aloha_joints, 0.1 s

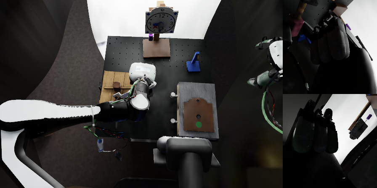R joints -2 -23 40 -86 -24 23, 457 -279 234, 39 53 -76, -92 18 -35, 96, tips 36 132 69, 38 10 82, 23 76 1, 39 72 -12, 53 71 -25. L joints 23 -70 43 84 64 -42, 415 72 74, 3 -55 -84, 100 6 -1, 17, tips 34 -93 74, 36 -54 81, 15 -76 10, 30 -76 -4, 44 -76 -15. Camera 114 81 784, 36 2 -93, 6 -100 0
[0.402, -1.226, 0.751, 1.471, 1.115, -0.727, 0.18, 0.034, -0.093, 0.074, 0.036, -0.054, 0.081, 0.015, -0.076, 0.010, 0.030, -0.076, -0.004, 0.044, -0.076, -0.015, -0.036, -0.405, 0.695, -1.501, -0.420, 0.402, 1.00, 0.036, 0.132, 0.069, 0.038, 0.010, 0.082, 0.023, 0.076, 0.001, 0.039, 0.072, -0.012, 0.053, 0.071, -0.025]

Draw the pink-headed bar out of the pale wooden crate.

[0.356, -1.364, 0.779, 1.458, 1.165, -0.732, 0.00, 0.034, -0.093, 0.074, 0.036, -0.054, 0.081, 0.015, -0.076, 0.010, 0.030, -0.076, -0.004, 0.044, -0.076, -0.015, -0.036, -0.405, 0.695, -1.501, -0.420, 0.402, 1.00, 0.036, 0.132, 0.069, 0.038, 0.010, 0.082, 0.023, 0.076, 0.001, 0.039, 0.072, -0.012, 0.053, 0.071, -0.025]
